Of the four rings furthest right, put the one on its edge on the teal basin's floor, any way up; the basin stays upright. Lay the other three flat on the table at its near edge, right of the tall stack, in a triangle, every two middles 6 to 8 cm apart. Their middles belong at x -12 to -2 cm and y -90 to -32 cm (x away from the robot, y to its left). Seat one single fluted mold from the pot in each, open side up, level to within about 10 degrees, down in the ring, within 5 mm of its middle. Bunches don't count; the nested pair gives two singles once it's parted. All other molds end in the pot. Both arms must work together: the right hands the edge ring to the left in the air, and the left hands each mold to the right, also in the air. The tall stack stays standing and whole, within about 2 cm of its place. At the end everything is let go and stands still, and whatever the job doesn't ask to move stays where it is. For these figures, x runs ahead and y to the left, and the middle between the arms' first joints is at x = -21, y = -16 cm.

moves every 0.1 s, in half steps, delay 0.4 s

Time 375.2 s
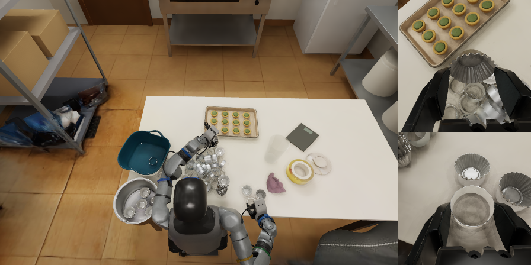C556 R559773328477555580596498529048e544731256 L514741403547565560568517428051e465712344

R501510481494504502513
R502508485494502502509
R502504491
R500502494
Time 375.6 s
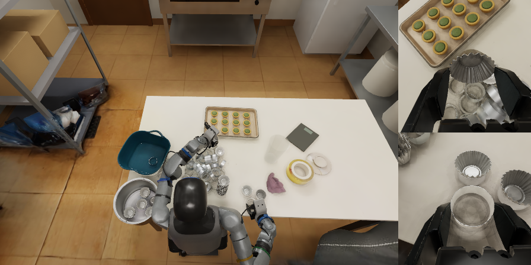C556 R558774327477555580596498529049e544731256 L514741403547565560568517428051e465712344

hold
R500490500
R500478500
R501468502
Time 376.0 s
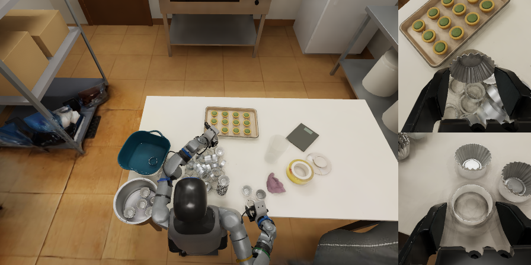C556 R559775325478557579596499527060e544730255 L514741403547565560568517428051e465712344

R499464504
R499476504
R501486504
R501496502
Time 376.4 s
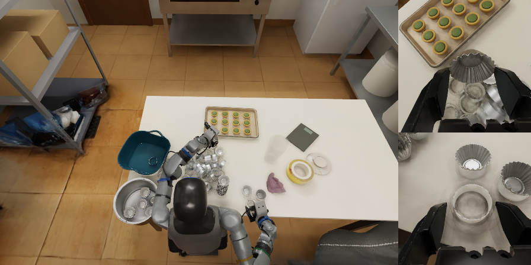C556 R559773325478558578596500527060e544729255 L514741403547565560568517428051e465712344

hold
hold
R496490518507496496510
R494484533512492493510
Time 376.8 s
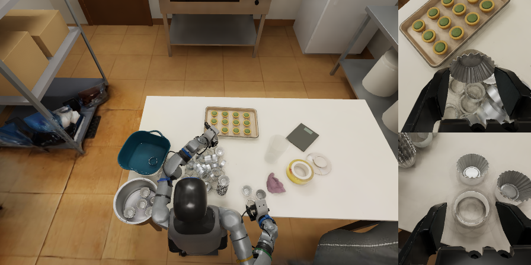C556 R559770325478558579596500527060e544727254 L514741403547565560568517428051e465712344

R490476556521488486506
R488470570524484481500
R486474562523486484500
R486476562521486484500
R485474568523486484500
